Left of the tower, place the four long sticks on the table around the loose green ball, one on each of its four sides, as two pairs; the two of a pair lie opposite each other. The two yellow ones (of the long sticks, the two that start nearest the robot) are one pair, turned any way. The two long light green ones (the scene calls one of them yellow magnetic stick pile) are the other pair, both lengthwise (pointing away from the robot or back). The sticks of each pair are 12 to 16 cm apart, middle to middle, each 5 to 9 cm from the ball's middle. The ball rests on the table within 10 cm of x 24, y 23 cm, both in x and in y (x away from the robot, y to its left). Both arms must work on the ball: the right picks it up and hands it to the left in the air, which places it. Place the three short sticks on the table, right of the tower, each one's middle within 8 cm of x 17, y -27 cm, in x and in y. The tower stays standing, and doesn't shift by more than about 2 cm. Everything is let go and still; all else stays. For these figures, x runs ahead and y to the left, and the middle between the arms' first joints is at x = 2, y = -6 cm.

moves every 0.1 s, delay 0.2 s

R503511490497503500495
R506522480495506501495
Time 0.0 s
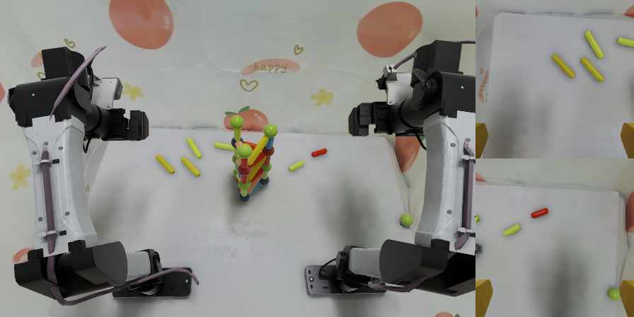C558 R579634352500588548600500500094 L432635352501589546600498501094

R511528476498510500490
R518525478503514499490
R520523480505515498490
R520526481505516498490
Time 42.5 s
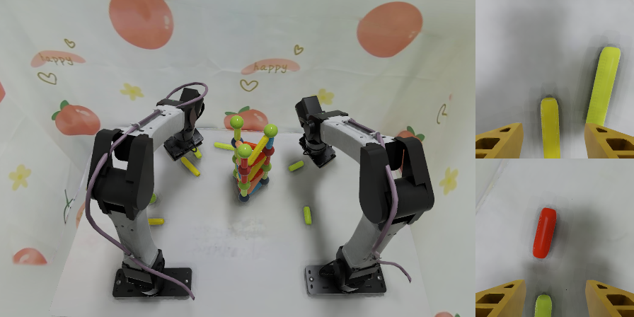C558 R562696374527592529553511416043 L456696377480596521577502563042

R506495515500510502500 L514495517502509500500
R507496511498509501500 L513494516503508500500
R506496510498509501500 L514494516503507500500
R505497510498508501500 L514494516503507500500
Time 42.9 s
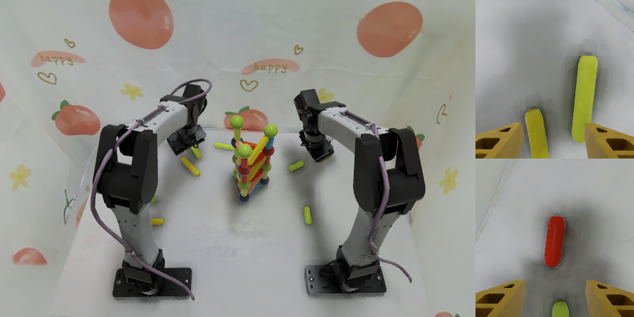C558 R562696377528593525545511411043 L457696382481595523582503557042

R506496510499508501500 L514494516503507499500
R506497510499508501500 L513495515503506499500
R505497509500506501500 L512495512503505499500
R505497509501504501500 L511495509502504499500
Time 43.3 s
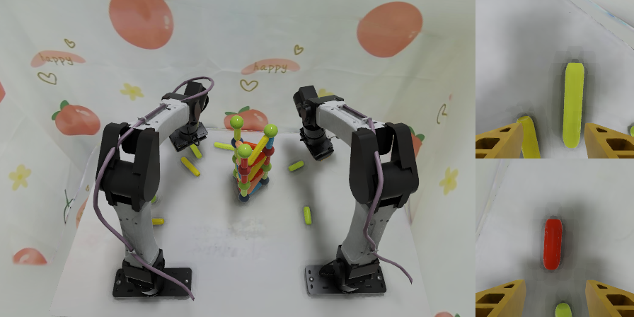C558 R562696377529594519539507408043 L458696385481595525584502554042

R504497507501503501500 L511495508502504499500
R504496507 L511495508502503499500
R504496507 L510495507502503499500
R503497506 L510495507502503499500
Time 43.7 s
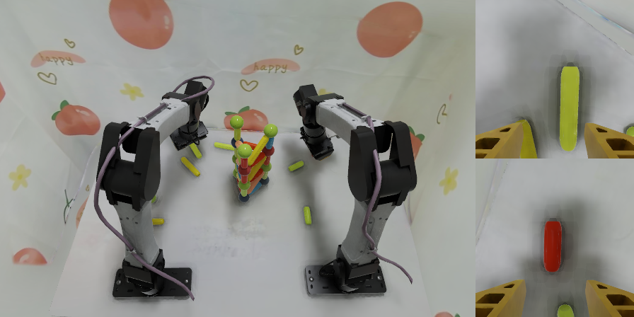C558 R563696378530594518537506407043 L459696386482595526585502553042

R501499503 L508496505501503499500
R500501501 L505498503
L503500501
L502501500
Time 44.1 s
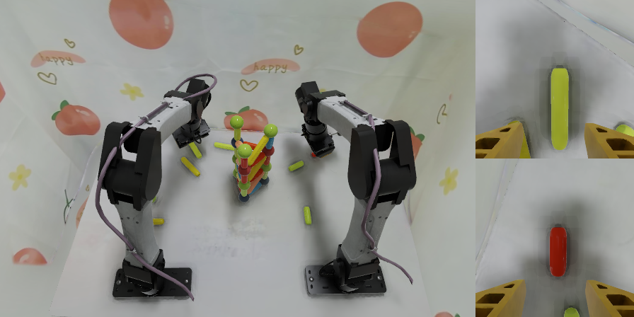C558 R564695380530594518535507407043 L460695387482594528586501551042

L502501500
hold
hold
hold
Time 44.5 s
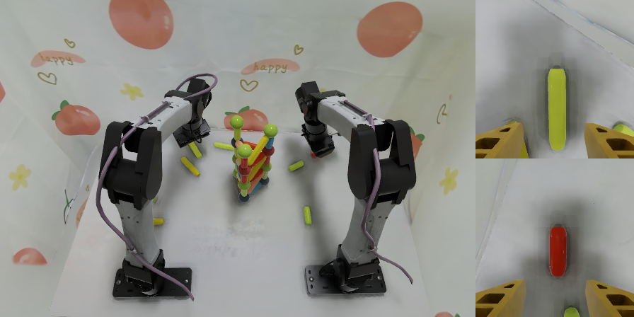C558 R564695380529594518535507407043 L461695388483594528586501551042

hold
R504507495497500499500 L498508497498500501500
R509514491494500498500 L495516494495500502500
R512524492494500498500 L494528496495500502500
R513532495495500499500 L493536499495499501500
R509532496497499499500 L493533500497499501500
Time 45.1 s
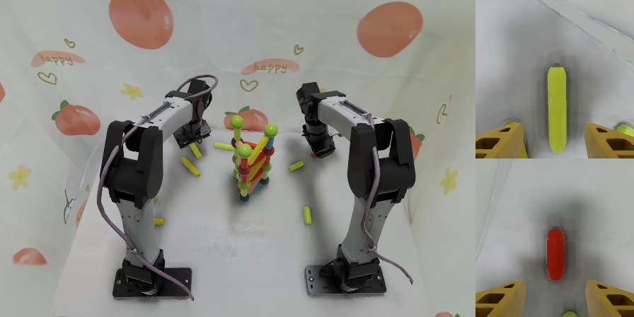C558 R565697379530594516534506406043 L461697387483595526586502550042

R505530493496498499500 L493530496497499501500
R502522493497498499500 L493521496499499500500
R501517495499498499500 L494516496
R501514495 L494513497500499500500
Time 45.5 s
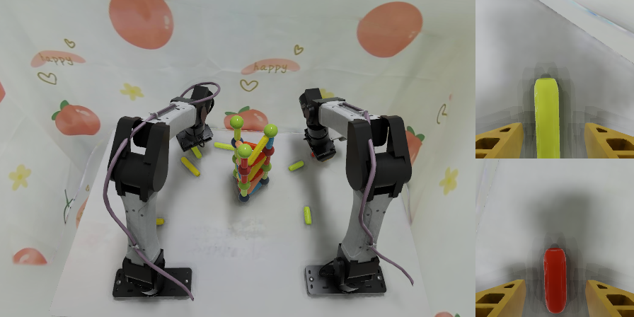C558 R568704381530594516532506405043 L462705390483595527587501550042

R501512493498498499500 L494513498
R501512493498498499500 L493511495
R501510494 L493511493
R501510493498498499495 L493508493498499501495
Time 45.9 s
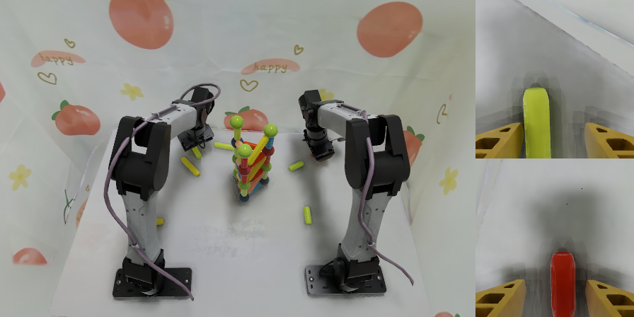C558 R567706383530594518532508406043 L462706392484594530587499549042

R501509492497498499495 L493508493498499501495
R501509491497498499490 L493508493498499501490
R501509490497498499490 L492508493498499501490
R501509490497498499490 L493506494498499501490
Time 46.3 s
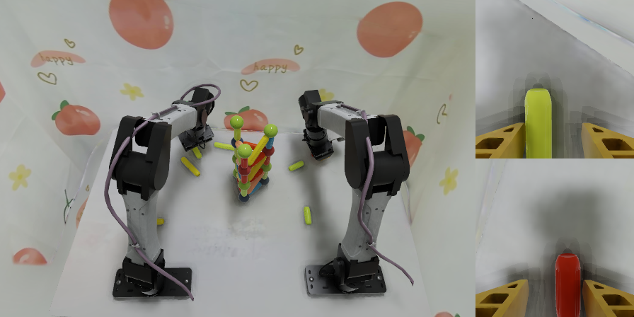C558 R567706384529594519532509406037 L462707392484594529587499549036

R501509490497498499490 L494503497499499500490
R501505493498498499490 L496501499500499500490
R500502497499499499490 L498500499500499500490
R500500499500499500490 L499500498500499500490
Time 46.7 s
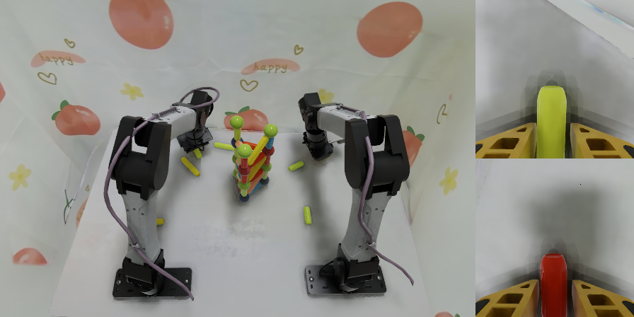C558 R567708382530594518533507406021 L461709390484595528587500550020

R500500500500500500491 L498500498500499500491
R500500499500500500495 L499500498500499500495
R500500499500500500495 L499500498500499500495
R499492506503500500495 L500492504503499500495
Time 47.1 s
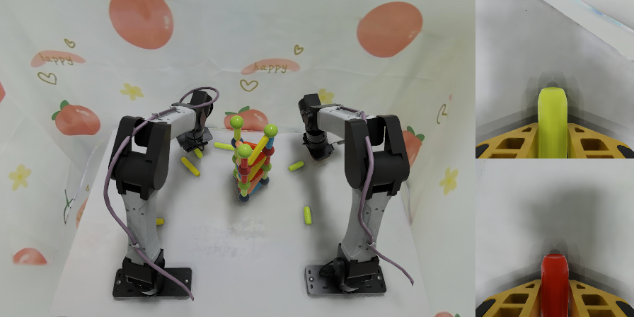C558 R567709381530594517534507406017 L461709391484595528587500550017

R498484512506500501505 L502483510506499499505
R494471511507500501500 L505470508506500499500
R490458509507500501500 L507456505506500499500
R491456507506501501500 L507455502505500499500
R491459510507501501500 L508456508508499498500
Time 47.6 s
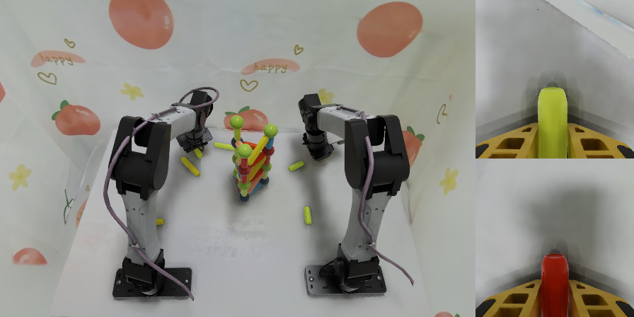C558 R568708381530594516534505406017 L461709389483595527587501550017

R491468508506501501500 L508462510508499498500
R492474505505501501500 L507468507506499499500
R492474505505501500500 L507470507506500499500
R492473505505501500500 L508468507506500499500
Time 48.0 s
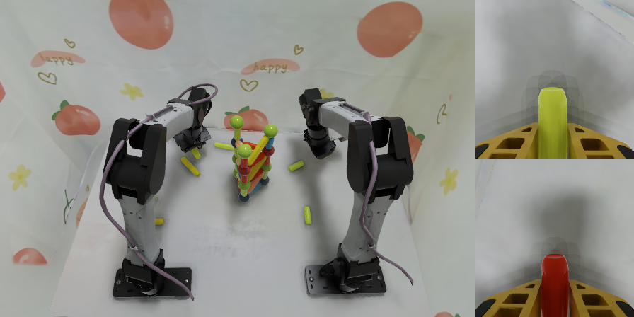C558 R567702379530594514534503406017 L460704386483596524586503550017

R492473508506500501500 L509468509507500499500
R493474511508501501500 L509469512508500498500
R494475512508501501500 L510471514509500498500
R494477512508501501500 L510472514509501498500
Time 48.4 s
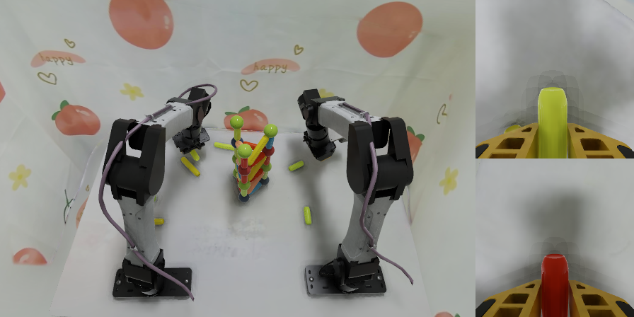C558 R567701377531595512534501406017 L459703384482596521586505551017

R494477512507501501500 L510472514509501498500
R494477511507500501500 L510472514509501498500
R495481510507500501500 L509476512507501499500
R497489505504500500500 L505485507504500500500
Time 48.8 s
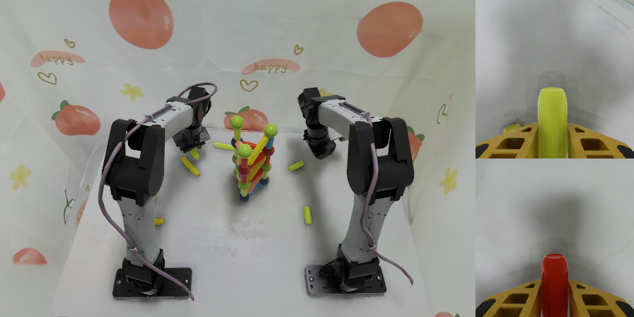C558 R566699378530594513534503406017 L460701385483596523586503551017

R499497502 L501496502
L499502499
L499502499
R501502500 L500503499
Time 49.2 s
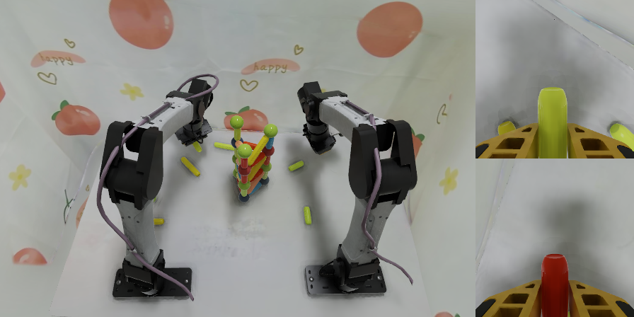C558 R565695380529594518534507406017 L462695388484594528586500551017

R501502499 L500502499
R500502499 L500502499
R500502499 L500502500
R500502499 L500502500
R500502500 L500502500
R500502500 L500502500
R500502500 L500502500
R501502493499501500500 L497503491498502500500
R503502486499502500500 L495504482496503501500
R506502472498505500500 L491504468495507501500
R509501458498507500500 L488502458495510501500
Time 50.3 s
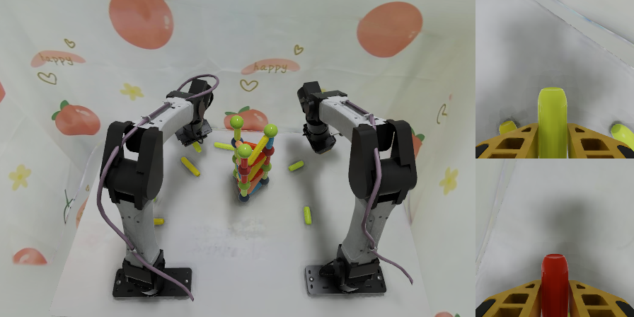C558 R565695380530594518533507406017 L462696387483595528586501551017

R509498462499507500500 L490498464497511500500
R511499461499507500500 L492497469499512498500
R513504458498507499500 L492500468499513498500
R515507452497508499500 L491503463498514498500
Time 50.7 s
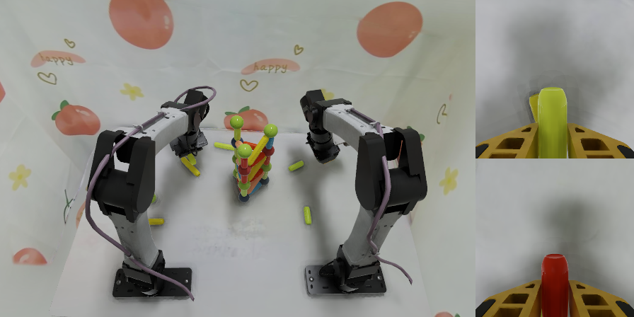C558 R567695370531594515529505404017 L459696376483595525590505544017

R510503454501510500500 L489502460500515497500
R504500456504511501500 L487503457500517497500
R501499468505510501500 L490503466500514497500
R497500466502509501500 L492506469499514497500
